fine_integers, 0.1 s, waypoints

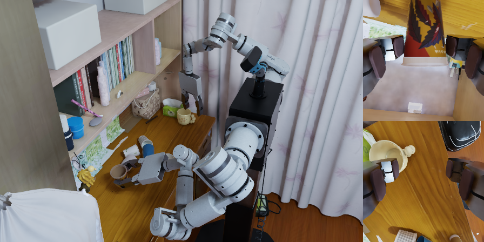R 479 -517 147, -6 -13 -99, -91 41 1, 101. L 624 169 111, 88 7 -47, -17 97 -17, 75. Base. Camera -193 1272 1369, 32 -76 -56, -92 -39 0
47946,-51650,14693,16434,-25293,1081,10100,62396,16889,11067,-2864,20393,-678,7465,0,0,0

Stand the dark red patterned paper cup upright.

47843,-51734,14632,16476,-25380,1069,10097,62963,18484,11444,-1560,19706,1037,7303,3,0,-16
